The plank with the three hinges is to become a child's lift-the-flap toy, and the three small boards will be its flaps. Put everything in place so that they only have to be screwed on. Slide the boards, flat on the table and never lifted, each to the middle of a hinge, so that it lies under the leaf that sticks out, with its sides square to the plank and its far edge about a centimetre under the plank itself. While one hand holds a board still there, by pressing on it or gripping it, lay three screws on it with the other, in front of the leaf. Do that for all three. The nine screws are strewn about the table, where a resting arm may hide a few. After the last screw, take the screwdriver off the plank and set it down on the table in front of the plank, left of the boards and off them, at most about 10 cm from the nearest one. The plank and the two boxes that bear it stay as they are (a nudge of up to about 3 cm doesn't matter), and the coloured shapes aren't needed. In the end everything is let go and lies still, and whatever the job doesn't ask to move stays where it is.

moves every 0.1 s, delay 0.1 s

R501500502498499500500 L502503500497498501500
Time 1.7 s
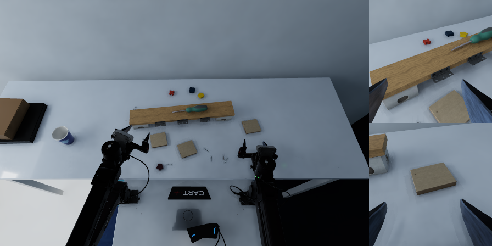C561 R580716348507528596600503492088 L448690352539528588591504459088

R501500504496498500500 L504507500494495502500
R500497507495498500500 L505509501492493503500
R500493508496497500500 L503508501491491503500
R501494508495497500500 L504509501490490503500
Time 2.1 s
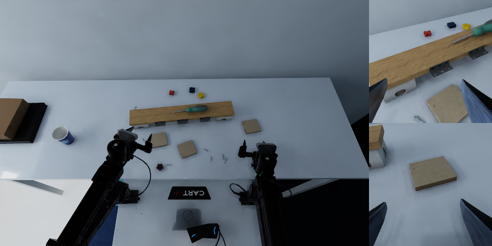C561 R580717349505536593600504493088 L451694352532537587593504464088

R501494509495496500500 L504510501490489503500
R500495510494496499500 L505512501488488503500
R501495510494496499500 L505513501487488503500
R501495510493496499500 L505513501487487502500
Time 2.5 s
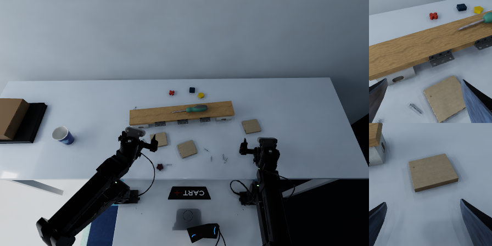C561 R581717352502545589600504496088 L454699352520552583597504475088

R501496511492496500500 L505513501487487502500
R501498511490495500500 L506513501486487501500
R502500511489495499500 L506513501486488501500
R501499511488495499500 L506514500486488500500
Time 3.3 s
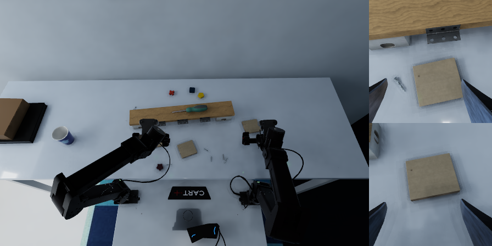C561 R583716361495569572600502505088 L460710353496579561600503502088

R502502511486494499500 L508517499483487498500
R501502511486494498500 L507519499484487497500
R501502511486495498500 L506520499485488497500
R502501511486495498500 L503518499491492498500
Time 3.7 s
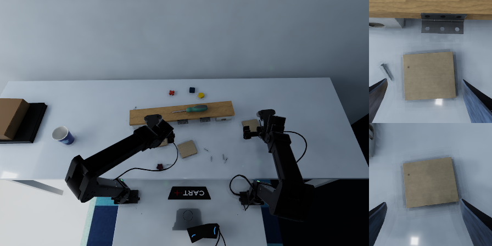C561 R584716366492581559599502511088 L464717354491590543599502517088

R503502509485495498500 L500515499496496500500
R502504508487495498500 L499508500
R501505506489496498500 L499504500
R501505504491497498500
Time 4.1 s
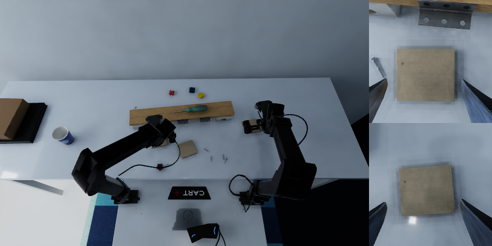C561 R585717371491589545599502516088 L464721354490591540598502520088

R500502502494498498500 L498501499
R500504500497499499500 L498501499
R500506499 L498500499
R500507500 L498500499
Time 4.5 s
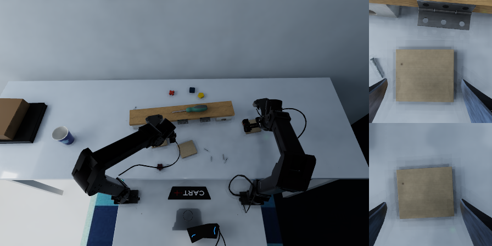C561 R585719371492591541599501517088 L464721354490591540598502520088

R500508501 L498500499
R500505501
R500502500
hold
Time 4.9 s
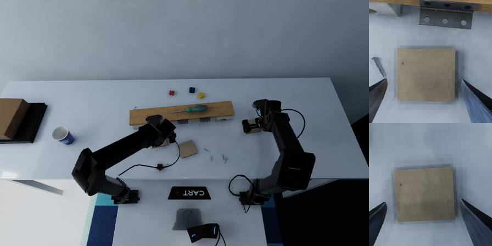C561 R585720372492591541599501517088 L464721354490591540598502520088

hold
L500505500
L500509499
L501508500
L502506501
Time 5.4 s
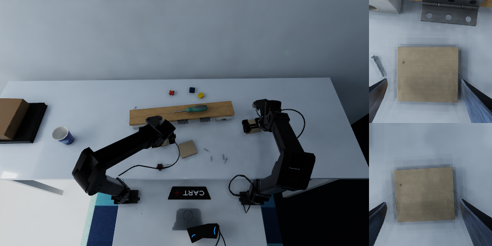C561 R585720372492591541599501517088 L463723353489591539598503520088

L502507501
L501508500500499499500
L502508501
L502507501
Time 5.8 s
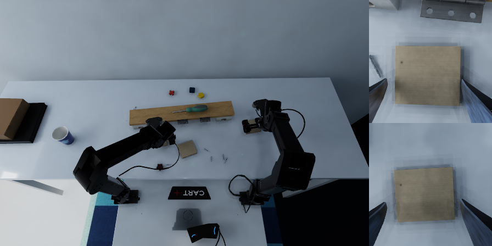C561 R585720372492591541599501517088 L463726353489591539598502521088

L502506500
L502505500
L502503500500500500460
L502502500500500500460
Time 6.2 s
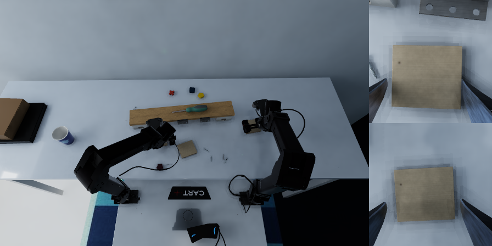C561 R585721372492591541599501517088 L463727353489591539598502522080

L501501500500501500460
L501500500500501500460
L502501500500501499460
hold
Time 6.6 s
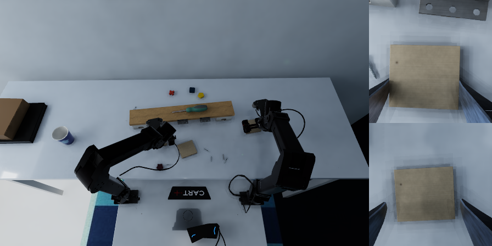C561 R585721372492591541599501517088 L463727353489591539598502522080

L501502500
hold
L502501500
L502501500
L502501500
L502501500
L502501500
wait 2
L503500505500501500490
L504500511500502500490
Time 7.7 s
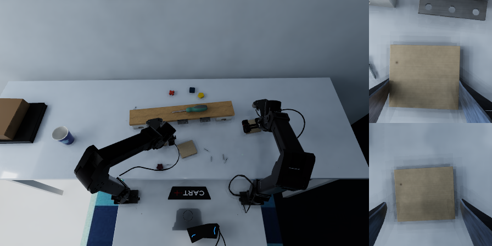C561 R585721372492591541599501517088 L464727354489591540598502521080

L505500517500504499490
L504500519499505499490
L504500516499504500490
L503500512499504500490
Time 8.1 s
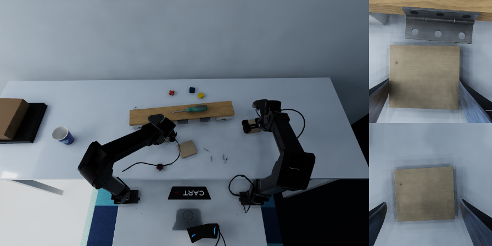C561 R585721372492591541599501517088 L465728360492591540599502517080

L502499509499503500490
L502500509499503500490
L502500508
L501499505
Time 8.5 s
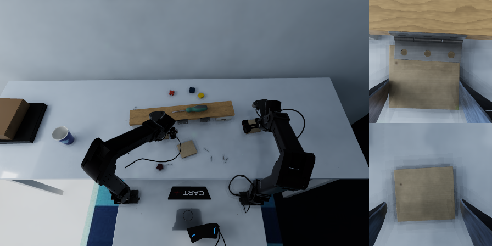C561 R585721372492591541599501517088 L466728364493591540599501514080

L500500505500502500490
L501500506
L501499507500502500490
L501500504
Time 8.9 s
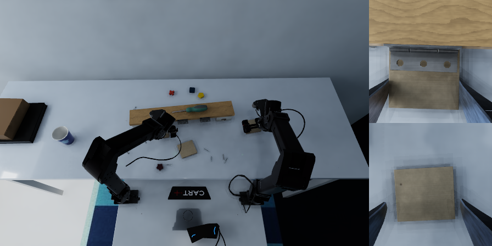C561 R585721372492591541599501517088 L466728366494591541599501512080

hold
hold
hold
L500499500499500500514
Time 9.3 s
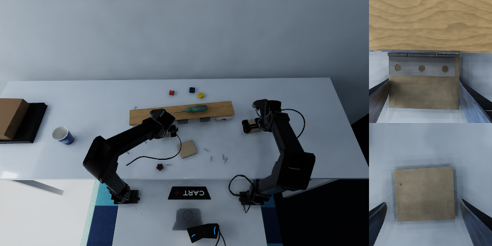C561 R585721372492591541599501517088 L466728366494591541599501511080

L499500499499500500509
L500491499499500500508
L499481499
L507479494501498501500
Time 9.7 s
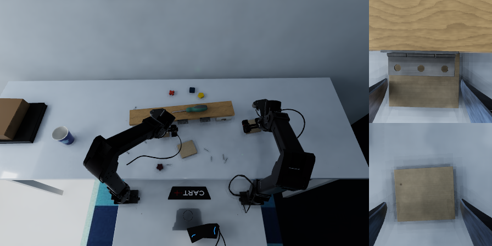C561 R585721372492591541599501517088 L467726366494592539599501511087

L514483487501497501500
L522490480500495501500
L524492478500492501500
L519495482501492501500
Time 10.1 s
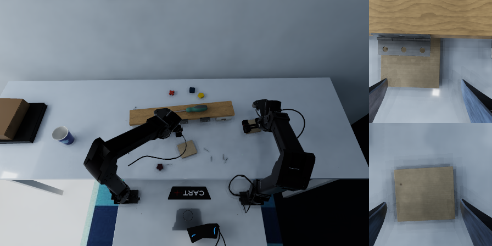C561 R585721372492591541599501517088 L475721360493592539599501514087

L518495481501492501500
L522494480501492501500
L522495481501493501500
L521495480501492501500
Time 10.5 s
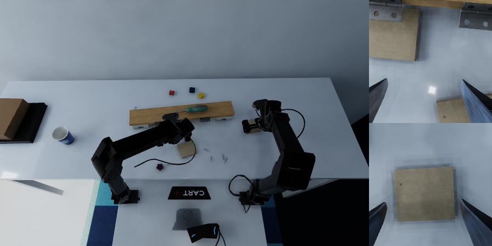C561 R585721372492591541599501517088 L485720353491592539598501520087

L522494479502491501500
L521494481502492501500
L517495483501493501500
L513495487501493502500
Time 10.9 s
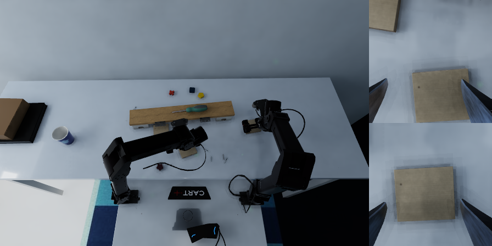C561 R585721372492591541599501517088 L494719346488592538596501528087

L511495489502494502500
L505496492502496502500
L503498495502497501500
L504499496502497501500
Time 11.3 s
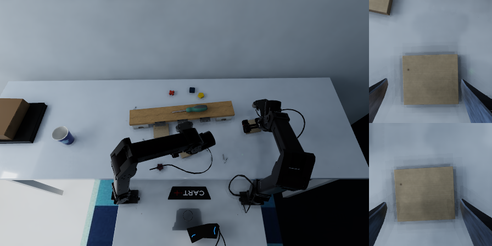C561 R585721372492591541599501517088 L499718342485592537595502532087

L505499496502497501500
L503498496
L499500499
L497503502
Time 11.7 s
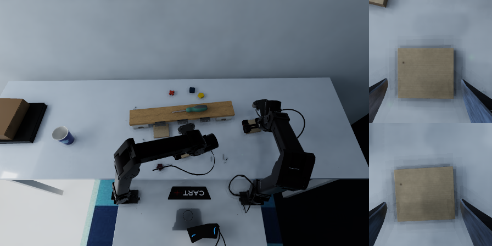C561 R585721372492591541599501517088 L501719341485592537594502534087

L497505503
L498506503
L498502502
L497499502
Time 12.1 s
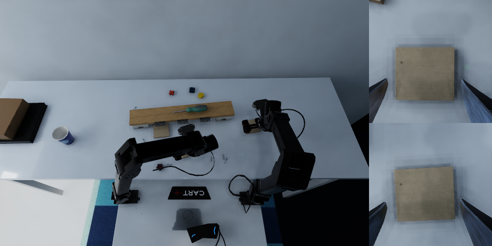C561 R585721372492591541599501517088 L501722341485592537594502534087

L497498502
L497498502
L497498502
L497498502
L498498501
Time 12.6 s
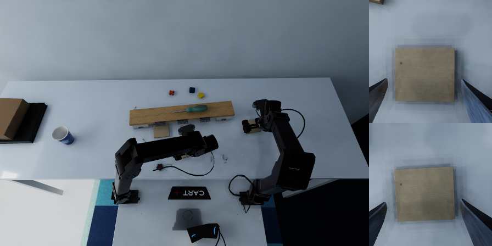C561 R585721372492591541599501517088 L501722341484591538594502534087

L498498500
hold
hold
hold
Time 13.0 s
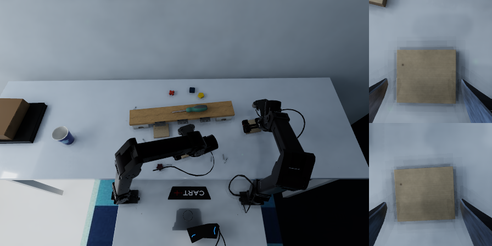C561 R585721372492591541599501517088 L500721341484591539594502535087

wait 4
L501505499
L502509499
L502508499
L503508499
L503509499
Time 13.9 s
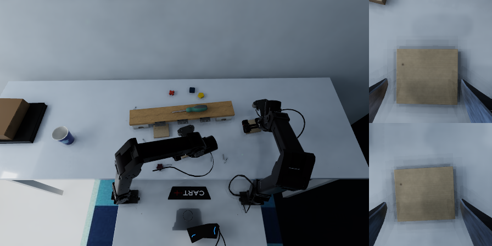C561 R585721372492591541599501517088 L500723341484591539594502535087

L503510499
L503510499500499500500
L502510500
L502508500
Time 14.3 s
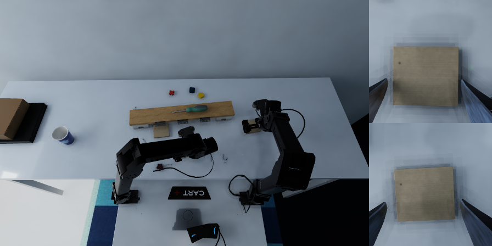C561 R585721372492591541599501517088 L500726341483591539593502536087

L501507500
L501505500500500500460
L501503500500500500460
L502503500499500500460
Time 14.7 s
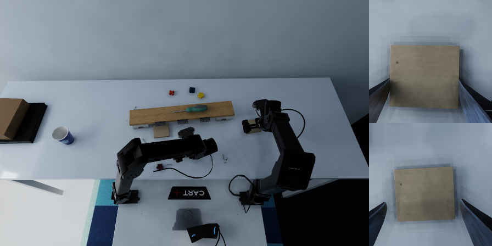C561 R585721372492591541599501517088 L500727341483591539593502536080

L502503500499500500460
L501502500499500500460
L501503499
L501503499
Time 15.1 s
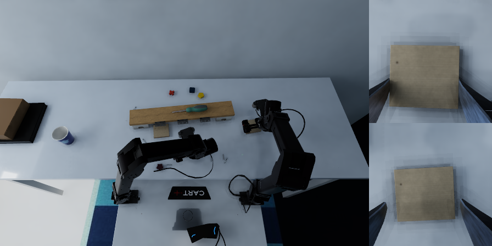C561 R585721372492591541599501517088 L501727341483591539593502536080

L501503499
L501503499
L501503499
L501503499
L501503499
L501503499
L501503499
L501503499
L500501505499502500490
L499500511499504500490
L497500522499506500490
L494500529500508500490
L492500535500510500490
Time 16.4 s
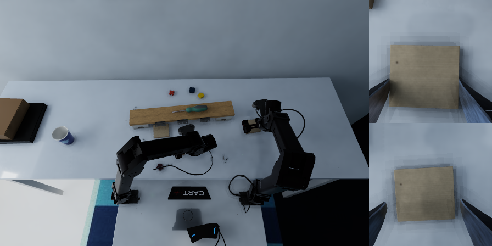C561 R585721372492591541599501517088 L500727348486591540595502531080

L492500535499511500490
L495500525499508500490
L496500520499507501490
L498500518499507500490
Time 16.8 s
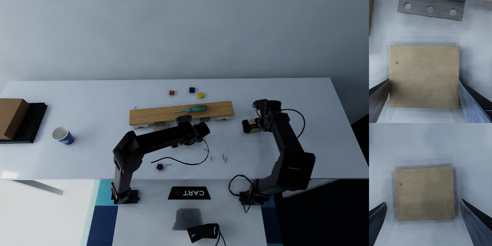C561 R585721372492591541599501517088 L497727358489591540598502522080

L497500519499506500490
L497500517500505500490
L498500513500505500490
L498500511500504500490
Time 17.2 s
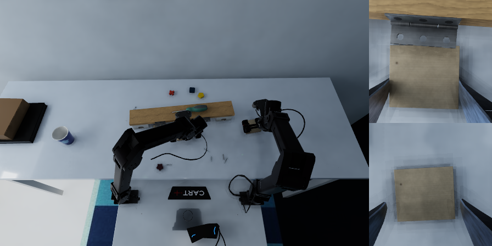C561 R585721372492591541599501517088 L496727364492591540599502516080

L498500510500503500490
L499500507
L499500506499503500490
L499500507
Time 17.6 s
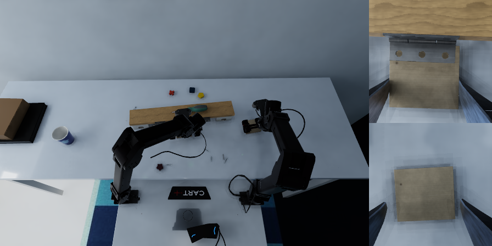C561 R585721372492591541599501517088 L495727367493591541599502513080

L498500508500503500490
L499500506
L499500503
L499500502
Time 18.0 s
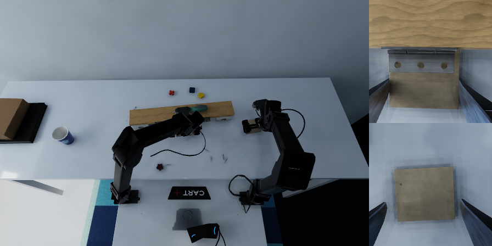C561 R585721372492591541599501517088 L495727368494591541599502511080

hold
hold
L500500501500500500514
L500500500500500500510
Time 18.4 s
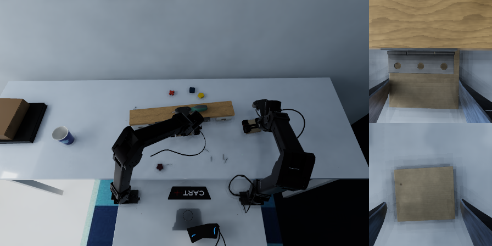C561 R585721372492591541599501517088 L495727369494591541599502510080

L500492499500500500508
L502482499
L508479493498495499500
L513482487497490499500
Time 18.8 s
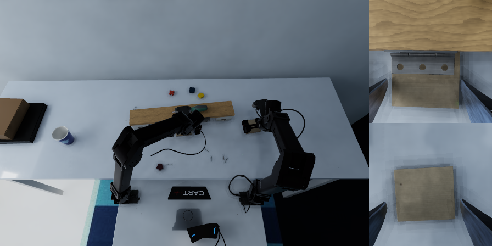C561 R585721372492591541599501517088 L495723369493591540599502512087

L517491480495485499500
L518498477494482500500
L518499477495481499460
L518498477495481499460
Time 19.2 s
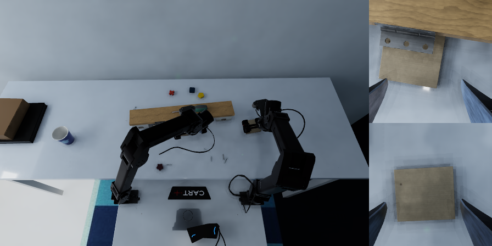C561 R585721372492591541599501517088 L503722363487593533595502530075

L518498477495481498460
L517498477495481498467
L517498477495481498479
L517498478495481498492
